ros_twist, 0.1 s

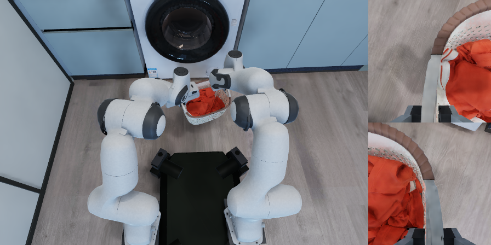R 682 -235 267, 2 0 -100, 34 -94 1, 14. L 582 33 263, 1 1 -100, 36 -93 -1, 15. Camera -114 19 1321, 48 1 -88, -3 -100 -2

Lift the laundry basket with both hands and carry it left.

right_twist: {linear: {x: -0.003, y: -0.001, z: -0.014}, angular: {x: 0.00, y: 0.00, z: 0.00}}
right_gripper: {position: 0.008}
left_twist: {linear: {x: 0.002, y: -0.002, z: -0.015}, angular: {x: 0.00, y: 0.00, z: 0.00}}
left_gripper: {position: 0.008}
